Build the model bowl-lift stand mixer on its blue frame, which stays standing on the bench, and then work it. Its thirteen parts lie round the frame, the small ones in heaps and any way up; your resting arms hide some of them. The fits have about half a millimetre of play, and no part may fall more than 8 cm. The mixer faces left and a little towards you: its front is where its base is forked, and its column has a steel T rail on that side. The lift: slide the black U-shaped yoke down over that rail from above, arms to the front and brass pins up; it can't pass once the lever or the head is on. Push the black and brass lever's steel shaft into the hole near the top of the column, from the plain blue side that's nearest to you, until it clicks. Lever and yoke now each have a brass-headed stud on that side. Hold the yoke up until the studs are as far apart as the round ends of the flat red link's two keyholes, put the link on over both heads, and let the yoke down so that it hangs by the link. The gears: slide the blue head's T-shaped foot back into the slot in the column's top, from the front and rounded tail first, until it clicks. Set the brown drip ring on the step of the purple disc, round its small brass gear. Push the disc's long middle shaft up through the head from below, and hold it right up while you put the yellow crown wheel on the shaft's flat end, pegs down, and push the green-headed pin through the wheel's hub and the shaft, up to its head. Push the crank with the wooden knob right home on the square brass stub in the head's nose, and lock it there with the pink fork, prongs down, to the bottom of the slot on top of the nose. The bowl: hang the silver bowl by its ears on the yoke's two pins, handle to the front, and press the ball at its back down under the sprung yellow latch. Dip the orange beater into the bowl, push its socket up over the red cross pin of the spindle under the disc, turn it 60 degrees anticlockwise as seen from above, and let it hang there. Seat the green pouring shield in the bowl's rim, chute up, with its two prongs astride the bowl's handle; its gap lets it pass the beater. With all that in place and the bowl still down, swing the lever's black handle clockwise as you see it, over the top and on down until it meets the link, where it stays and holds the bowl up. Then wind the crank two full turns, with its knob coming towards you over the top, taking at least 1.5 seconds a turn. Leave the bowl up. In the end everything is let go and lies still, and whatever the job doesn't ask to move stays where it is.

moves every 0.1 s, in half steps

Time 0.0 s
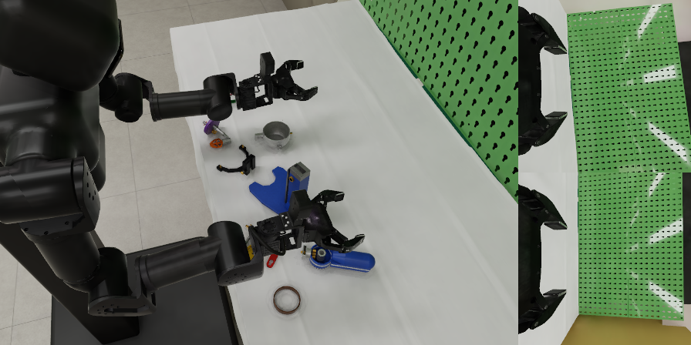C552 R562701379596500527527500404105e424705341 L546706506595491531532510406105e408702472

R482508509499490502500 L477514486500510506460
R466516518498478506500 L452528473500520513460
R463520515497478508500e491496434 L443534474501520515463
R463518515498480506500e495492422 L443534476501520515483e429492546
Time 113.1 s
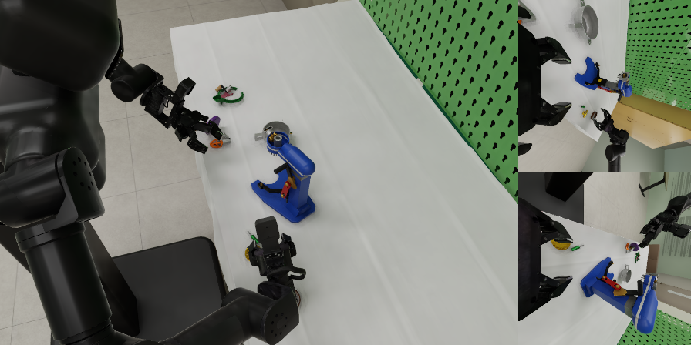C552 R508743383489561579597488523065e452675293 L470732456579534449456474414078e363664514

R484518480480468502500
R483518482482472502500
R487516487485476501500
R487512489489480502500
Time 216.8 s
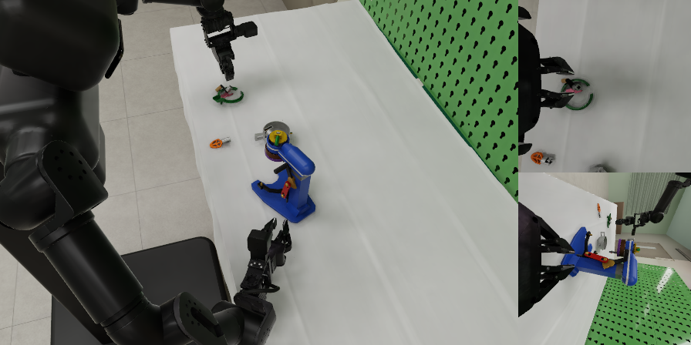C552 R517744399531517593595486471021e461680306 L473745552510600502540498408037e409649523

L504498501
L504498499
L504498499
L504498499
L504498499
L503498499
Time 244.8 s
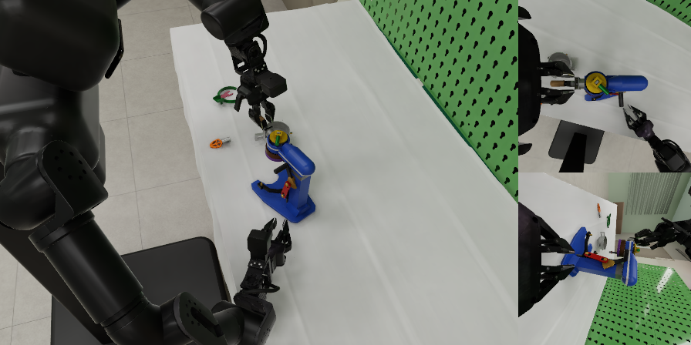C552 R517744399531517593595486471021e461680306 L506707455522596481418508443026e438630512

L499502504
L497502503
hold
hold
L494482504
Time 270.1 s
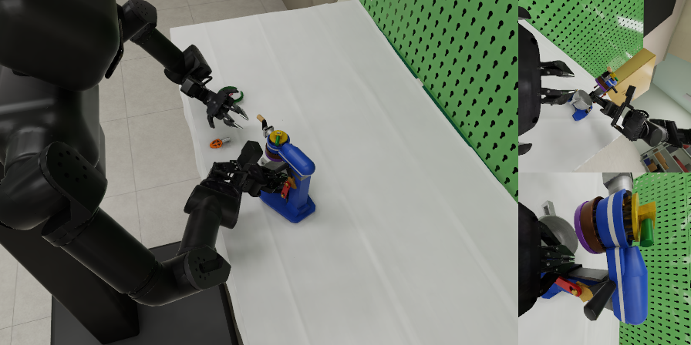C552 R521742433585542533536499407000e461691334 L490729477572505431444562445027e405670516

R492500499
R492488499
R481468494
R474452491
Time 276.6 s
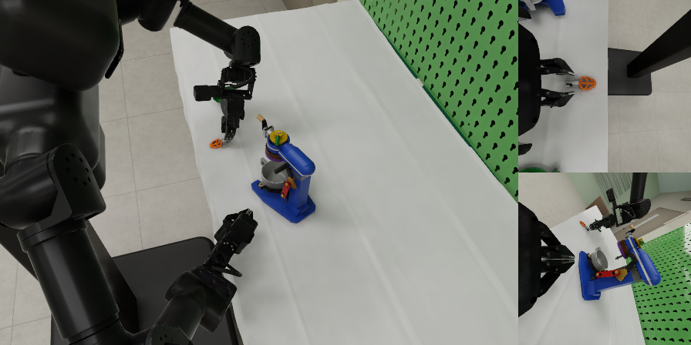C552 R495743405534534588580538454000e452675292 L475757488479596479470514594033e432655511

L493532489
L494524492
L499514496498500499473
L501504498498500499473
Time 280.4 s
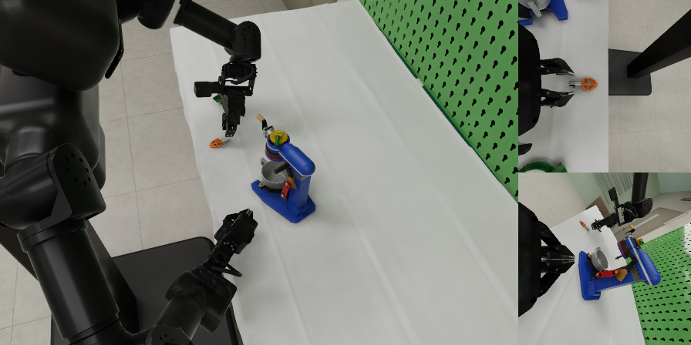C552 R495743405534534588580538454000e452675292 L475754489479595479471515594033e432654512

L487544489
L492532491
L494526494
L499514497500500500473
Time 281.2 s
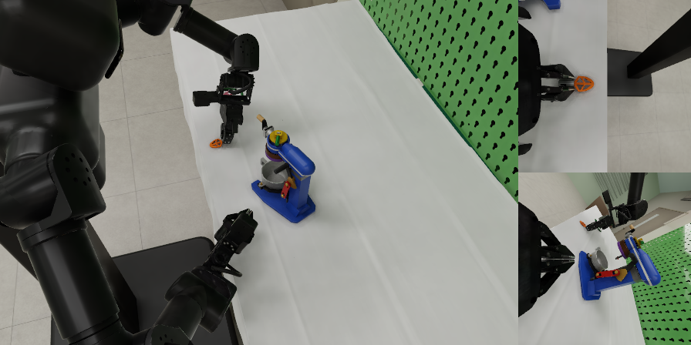C552 R495743405534534588580538454000e452675292 L474760487479595478470516594017e432657510

L499500502500500500491
L500486500
L500474500
L504454501
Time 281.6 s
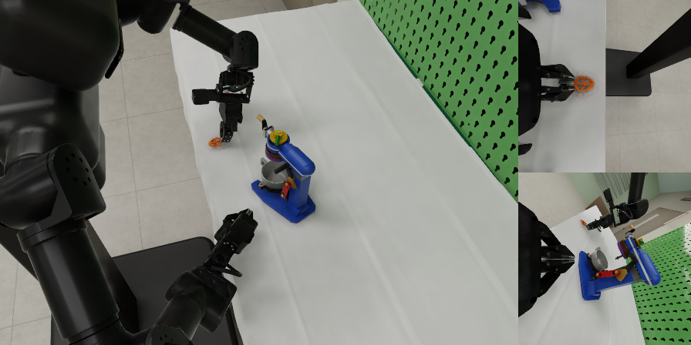C552 R495743405534534588580538454000e452675292 L473757487479595478470515594017e431656511

L504440501
L505460504
L505486504
L502496501
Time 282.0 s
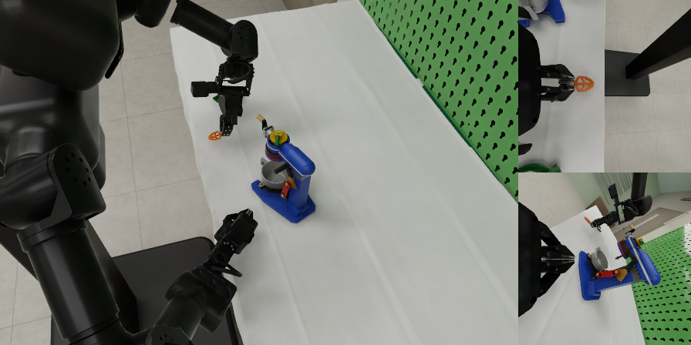C552 R495743405534534588580538454000e452675292 L473751487479595478470516594017e430653514

hold
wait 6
R495498502504504508500
R490496505506506515500
R485494507507508517500
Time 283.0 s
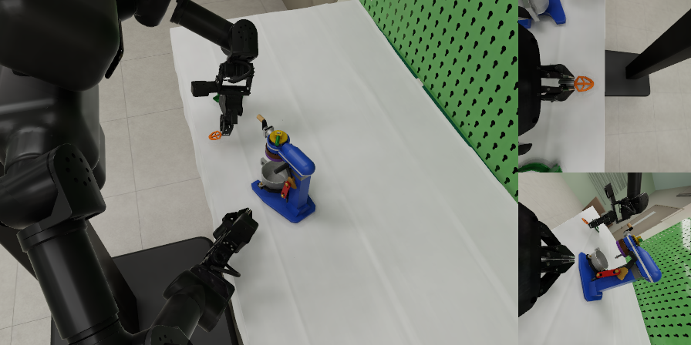C552 R494743406535533588576545453000e452675292 L474751487479595478470516594017e429653514

R488494504504506514500
R493498502502502507500
hold
hold
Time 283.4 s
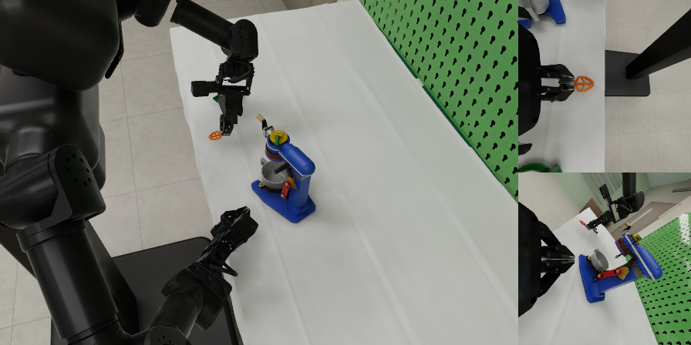C552 R493742406534534588573549452000e451675292 L474751487479595478470516594017e429652514

hold
L509494492501504485490
L520488484502508471490
L523480476497510465490
L521482476497510465490
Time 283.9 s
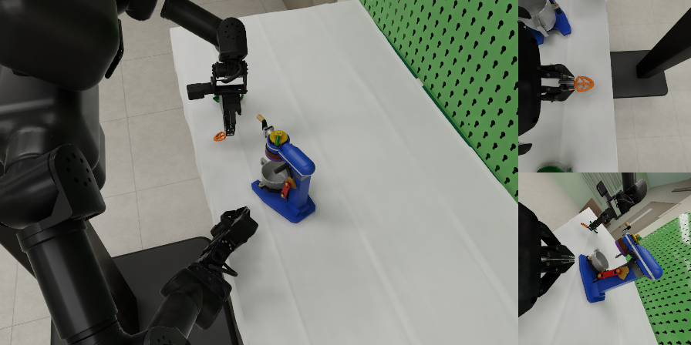C552 R493742406535534588573549452000e451675292 L478748485498598479480520596017e421650519

L520482477498510463490
L519482475497510465490
L519484477499510466490
L519484477499510466490
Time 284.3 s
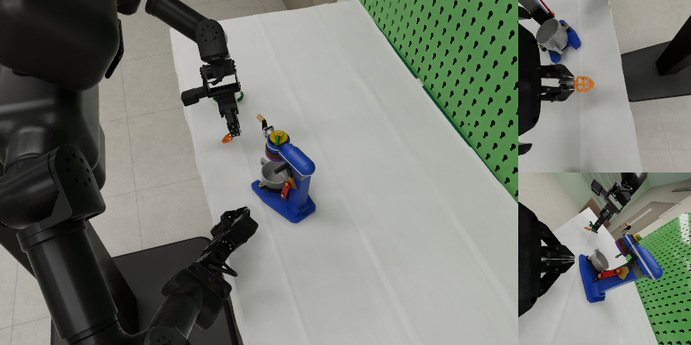C552 R493742406535534588573549452000e451675292 L484745481522595479493523597017e411649523

L517484476498510468490
L519484477499512466490
L517484476497512465490
L515486475497510467490
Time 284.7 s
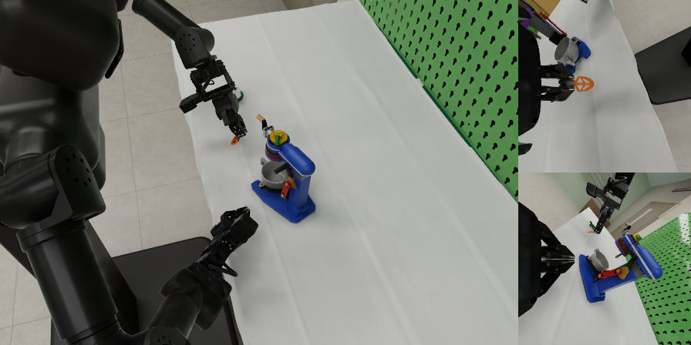C552 R493742406535534588573549452000e451675292 L489740477545586476508523597017e403648525

L514488477498510468490
L514488477498510468490
L514488477498510468490
L514490477498510468490
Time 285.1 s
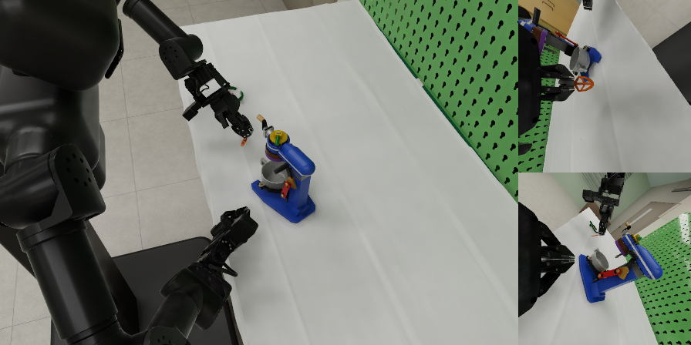C552 R493742406535534588573549452000e451675292 L495736473564572472521519596017e398649525

L513492475498510468490
L512492477498510468490
L512492477498510468490
L513494479500510468490
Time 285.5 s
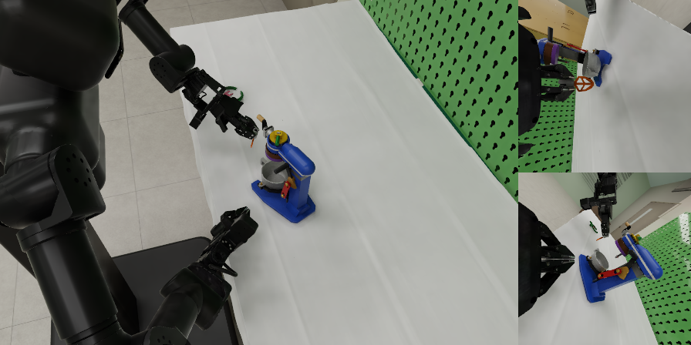C552 R493742406535534588573549452000e451675292 L499732468578553466532512594017e397652525

L505502485500506483490
L505502487498506487490
L511492487499508478490
L509498486500506481490
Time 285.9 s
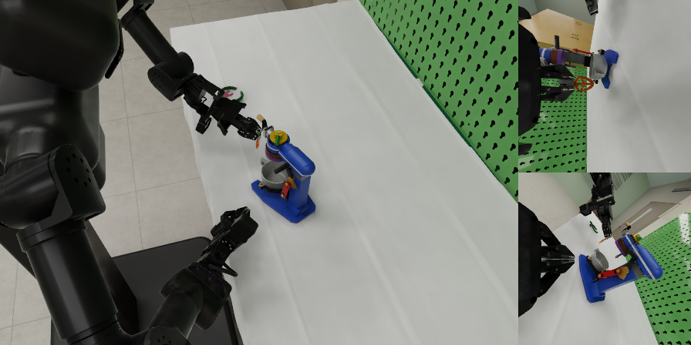C552 R493742406535534588573549452000e451675292 L502730466583541462538507592017e397655524

L503506492499504491490
L504502493499504491490e498518493
L507498492500504487490e498522493
L506498489499504485490
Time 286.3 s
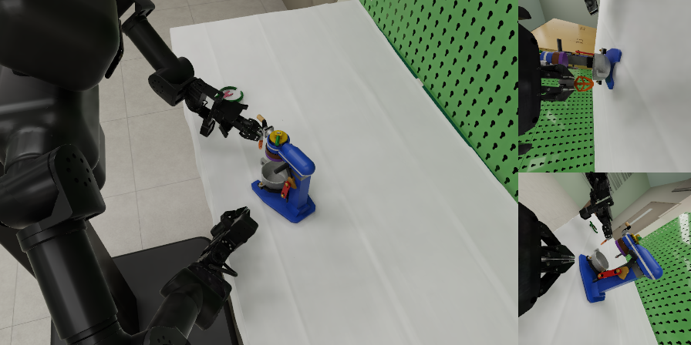C552 R493742406535534588573549452000e451675292 L503729464586533460541504591017e398659522

L506498489501504485490
L507500492499504489490
L504500495
hold
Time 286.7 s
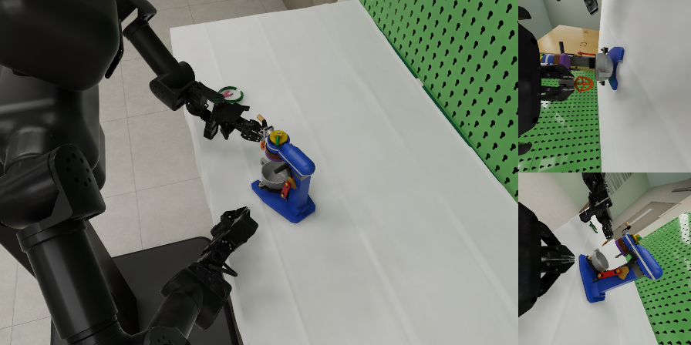C552 R493742406535534588573549452000e451675292 L504729463587527458543501590017e399661521

hold
hold
R500498530495504490520
R501496559489506482520
R496490575492502480515
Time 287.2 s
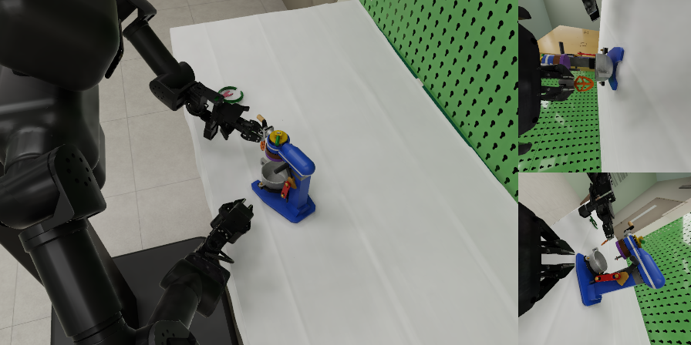C552 R493742413540535585575540448018e452679296 L504729463587527458543501590017e399661521

R497488575492502480500 L496500505500508500490
R500492574490504480500 L493500508500516500490
R498492573490504480500 L496500518503518499490
R498492573490504480500 L498498518503518499490
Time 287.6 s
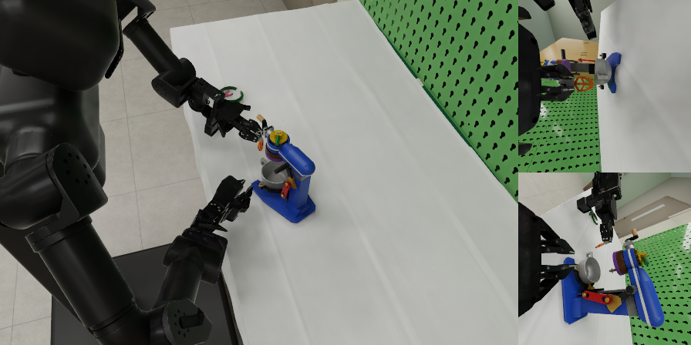C552 R493741428548535580578524442019e455685307 L502729463581527448554501584017e399660522

R498492573490504480500 L498498518500518500490
R500490574491504478500e499532563 L499496516500518500490
R500492574489504477500e498532567 L499498516503516499490
R501492572490506480500 L499496516501516498490
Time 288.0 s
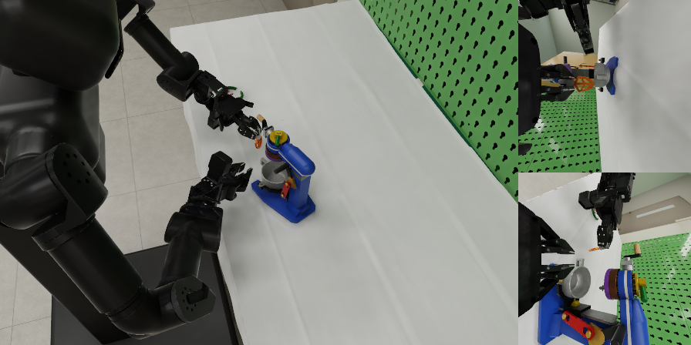C552 R493740443557533575578507438019e456691320 L501729466572527437565502576017e399660522

R498492567491504482500 L497496514500516500490
R500494542494502487500 L501498511501510498490
R501496534495502490500 L502496507501508498490
R502498532493502489500 L498498506500510500490
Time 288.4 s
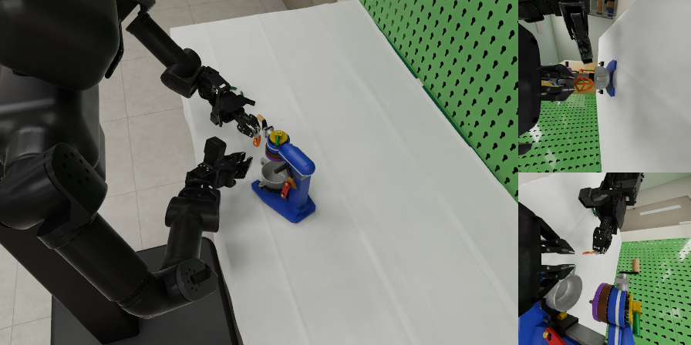C552 R493739452562531572577497436019e456694330 L500729467566527430572502569017e400660522

R498494535495502490500 L502498507500508500490
R501496528497502490500 L504498508500506500490
R500496523496500492500 L502496505
R500498517498500495500 L502496505501504498490
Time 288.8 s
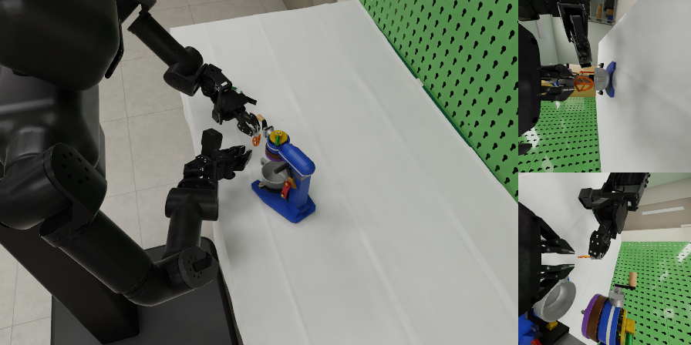C552 R493738457564530571576491436019e456695336 L499729468563527427575502566017e401660521

R501496515498502495500 L501496503
R501498515498502495500 L503498503501504498490
R499496516498500495500 L501498503
R502498513498500495500 L502498505500502500490
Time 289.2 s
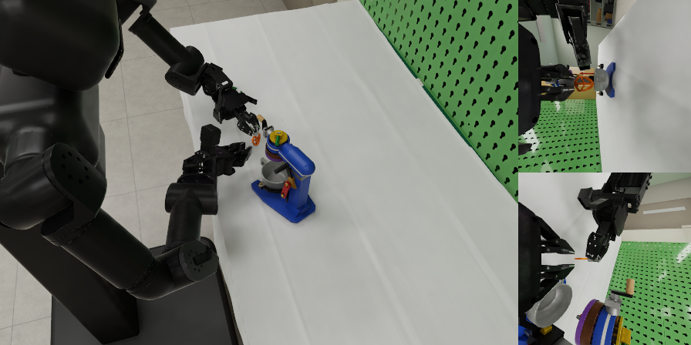C552 R493738460565529570575488435019e456695339 L499729468561527426577501564017e402660521

R501498509 L501496503
L504496501
hold
hold
R513506513
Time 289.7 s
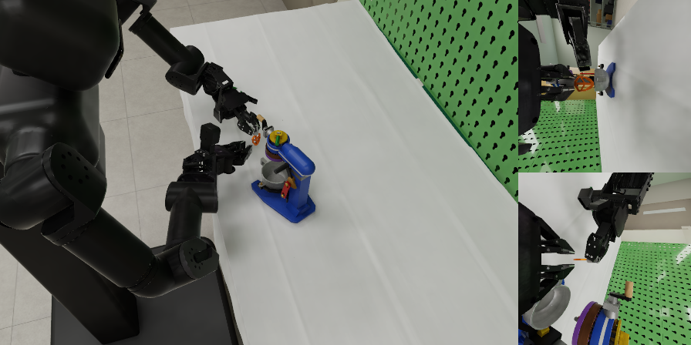C552 R494738461566529570575487435019e456695340 L499729469561527425577501564017e402660521

R524512523
R526508524498502499500
R516502514
R513502513
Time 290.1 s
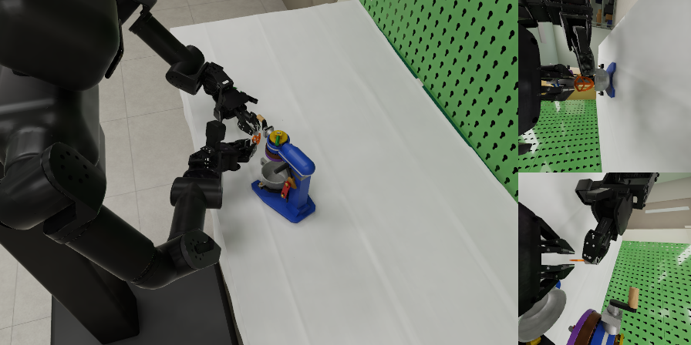C552 R497740465566529569575485435019e456695345 L499729468561527425577501564017e402660521

R515504512
R517502512
R515502512
R510500508
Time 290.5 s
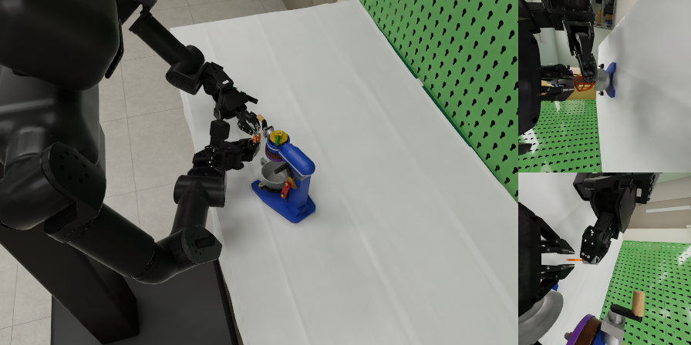C552 R499741467566529569574485435019e456695348 L499729469561527425577501564017e402660521

R508500509
R509500510
R511500510
R508498507502500501481
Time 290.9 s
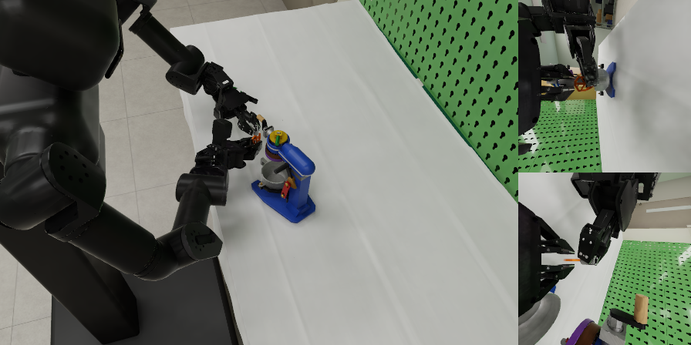C552 R501742469566529569575485435014e456695350 L499729469561527425577501564017e402660521

R503498503502500501481
R502498501502500501491
hold
hold
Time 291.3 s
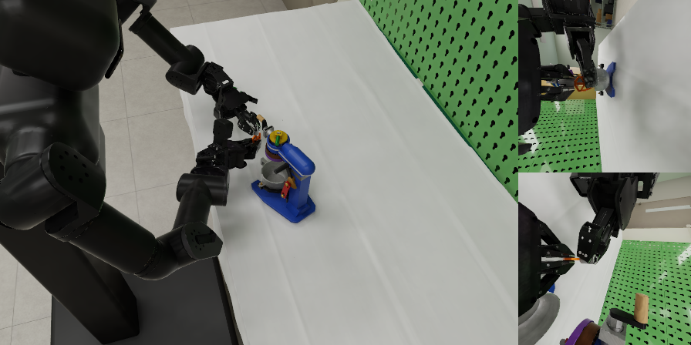C552 R501742469566529569574486435004e456695350 L499729469561527426577501564017e402660521

hold
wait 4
L498502499500502500514
L498502499500502500514
L500502500500500500511
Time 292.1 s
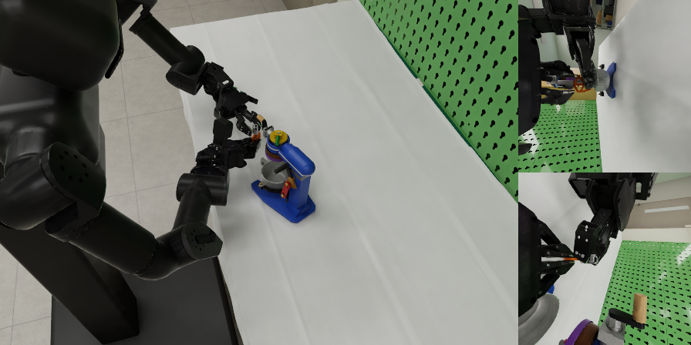C552 R501742469566529570575486435004e456695350 L499728468561527425578501563028e402660521

hold
hold
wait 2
L500500500497512497500
L499500497492524493500
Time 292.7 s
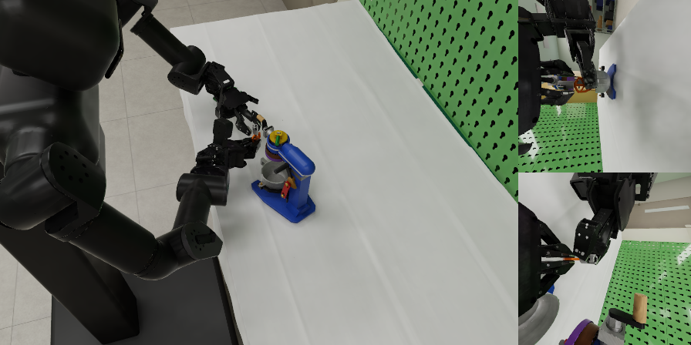C552 R501742469566529569575486435004e456695350 L499728468556524421581501558029e404662520

L505502498491526490500
L506506496491526490500
L506506496491526490500
L506504496491526490500
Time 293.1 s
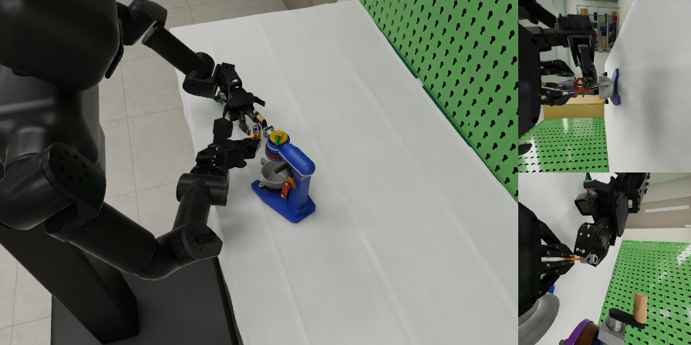C552 R501742469566529569575486435004e456695350 L499728468540514409592499540029e413670513

L506504496491528490500
L506504494491528490500
L508504494494514494500
L508504494
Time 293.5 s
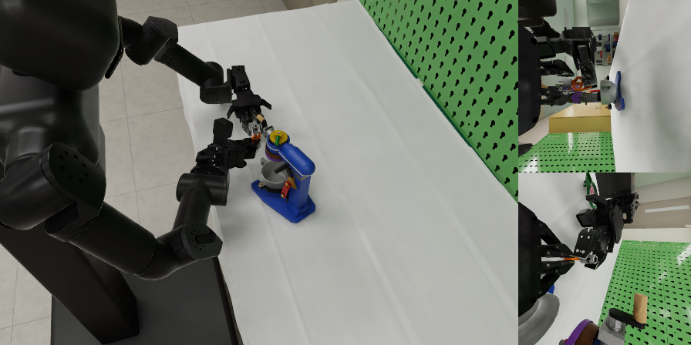C552 R501742469566529569575486435004e456695350 L500729467527508404596495526029e421678504

L500502500500498500477
L498500499500500500477
L498500499500500500486
L500500500500500500491
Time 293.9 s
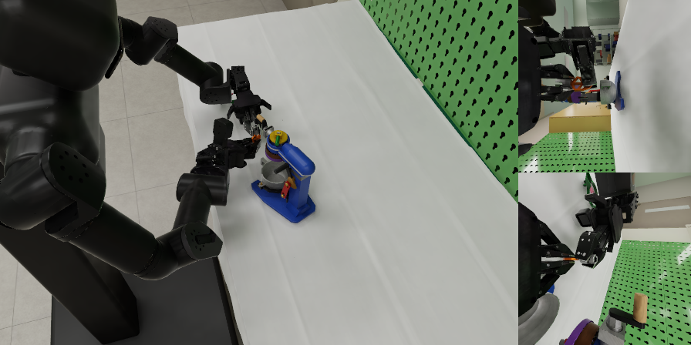C552 R501742469566529569575486435005e456695350 L500729467527508404596495527017e421678504

L500500500500500500491
L500500500500500500491
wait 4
R500500500500500500514
R500500500500500500512
R500500500500500500509
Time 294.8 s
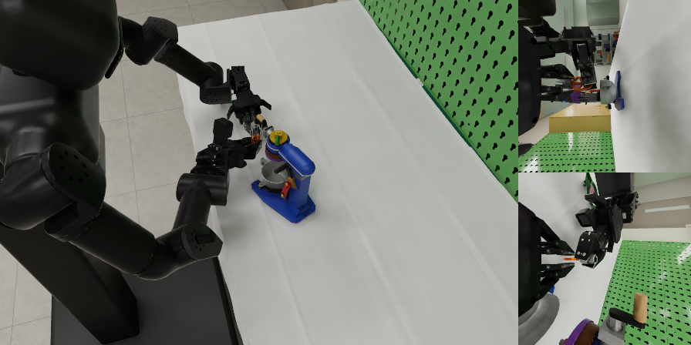C552 R501742469566529569575486435015e456695350 L500729467527508404596495527017e421678504

hold
hold
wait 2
R489496488
R479490476
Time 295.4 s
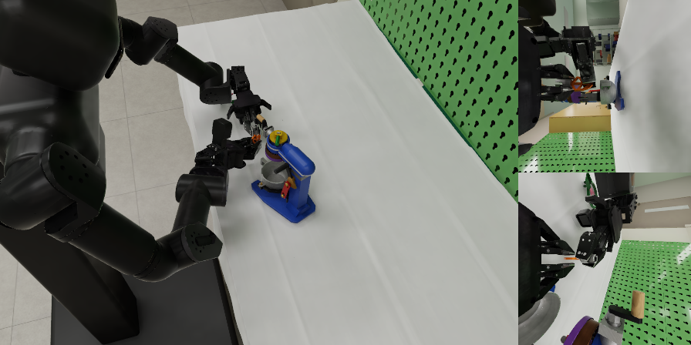C552 R500741467566529569574486435015e456695348 L500729467527508404596495527017e421678504

R467488467
R465488467
R471490473
R478492478
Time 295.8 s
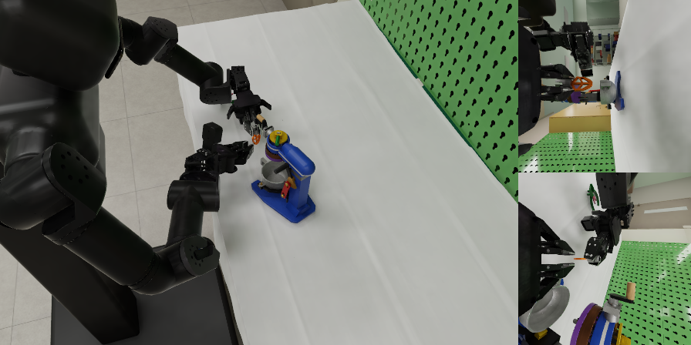C552 R494739461566529569574486435015e456695341 L500729467527508404596495527017e421678504

R481492481
R482494483
R486494487
R487496489
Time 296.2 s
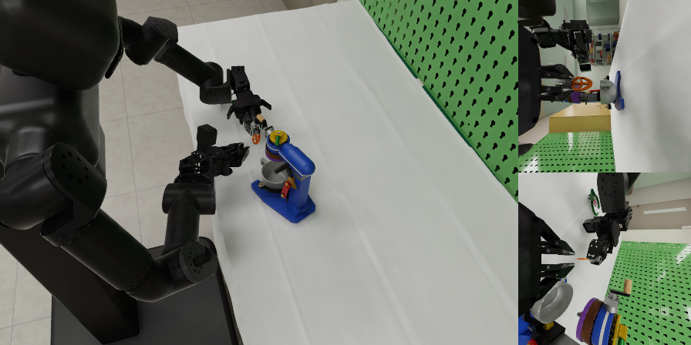C552 R491737458566529569575486435015e456695337 L500729467527508404596495527017e421678504

R489496490
R489496490
R489496490
R492498493
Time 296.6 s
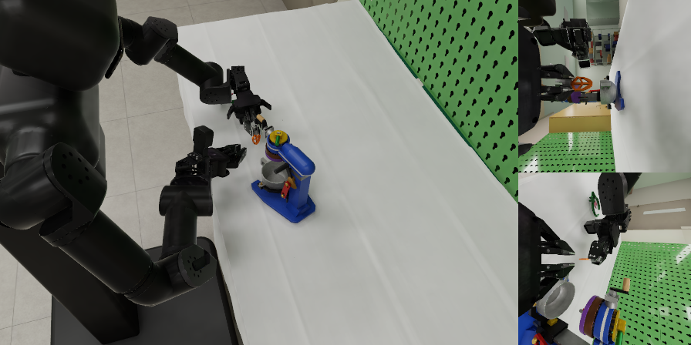C552 R489736456566529569575486435015e456695335 L500729467527508404596495527017e421678504

R495500496
hold
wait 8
R508504471499494502500
R515508444501488503500
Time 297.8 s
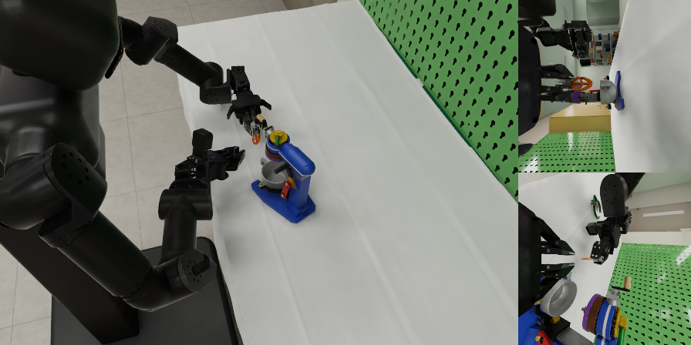C552 R489737453563530572577487437015e456694331 L500729467527508404596495527017e421678504

R525510428501488503500
R515504456501492503500
R515504456501492503500
R514504446502488505500
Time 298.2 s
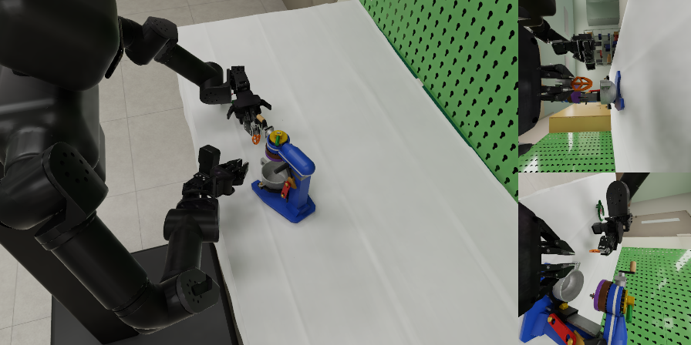C552 R492739442557530577582490443015e458690320 L500729467527508404596495527017e421678504

R523512427501488504500
R515504456499492502500
R515506456499492502500
R514504446503488503500e489480452
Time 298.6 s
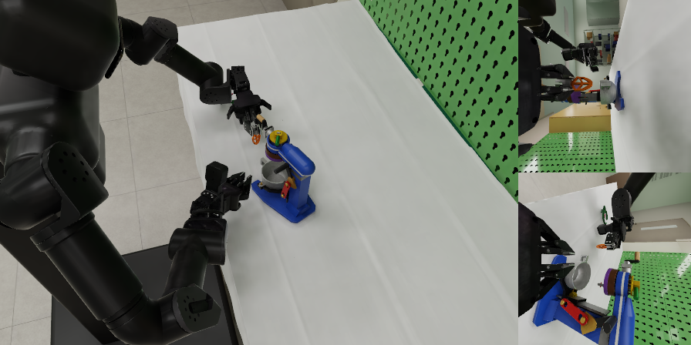C552 R494740431549531581587493451015e458685310 L500729467527508404596495527017e421678504

R525512426501488504500e487474445
R518508453501494503500
R520506454501496503500
R515506444502488505500
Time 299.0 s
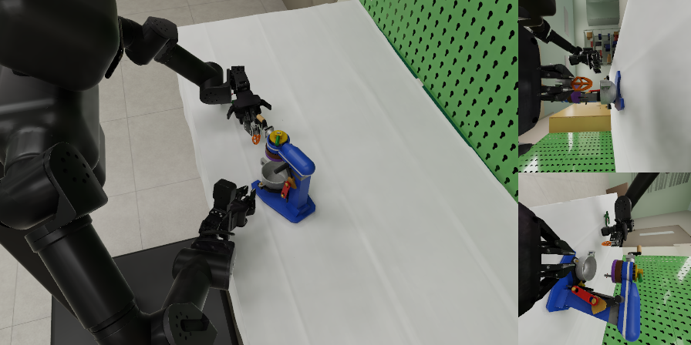C552 R496742420542531585590496457015e457681302 L500729467527508404596495527017e421678504

R524512430499490504500
R520506454499494502500
R518502466502494501500
R516500465502494501500
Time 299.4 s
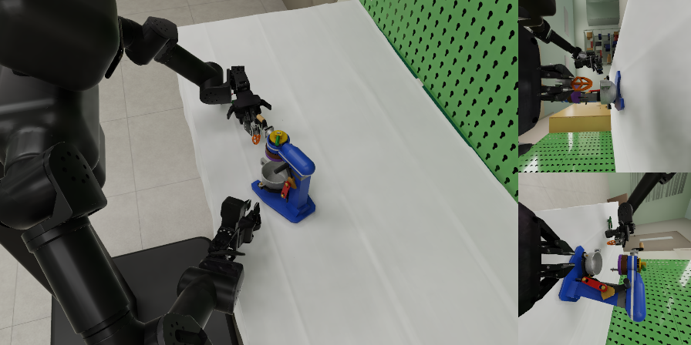C552 R498743412536532588593499463015e456677298 L500729467527508404596495527017e421678504

R519504464500496500500
R514500473500496500500
R513500479
R512498483502498501500
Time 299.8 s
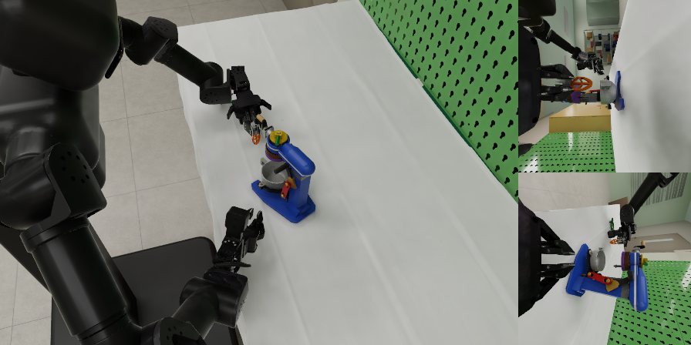C552 R500745405533532589594499466015e456675295 L500729467527508404596495527017e421678504

R512498485
R512500485500498500500
R509500486
R509498486500498500500
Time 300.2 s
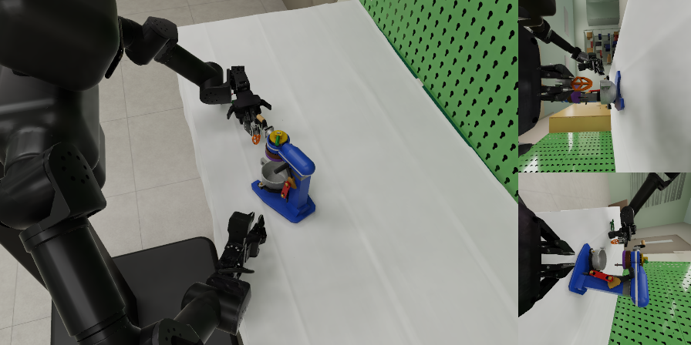C552 R501745403531533589595500468015e455674294 L500729467527508404596495527017e421678504

R508496490
R510496497
R508496501
R506494502
